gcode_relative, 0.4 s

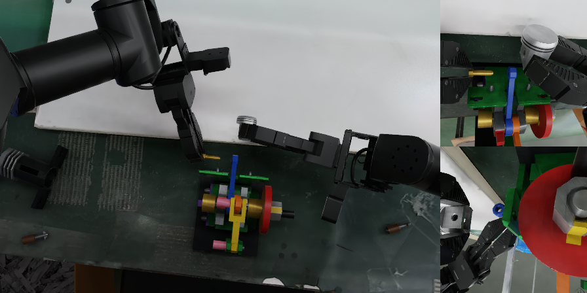R 392 -28 62, 22 94 -26, -7 28 96, 40. L 344 69 41, -66 -30 -69, -73 2 69, 11. Camera 203 9 893, 18 2 -98, 9 -100 0

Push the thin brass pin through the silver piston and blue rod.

T1 G91 G1 X-14.3 Y8.0 Z-10.6 A1.0 B0.0 C0.6 S0.0
T2 G91 G1 X0.0 Y0.0 Z0.0 A0.0 B0.0 C0.0 S0.0
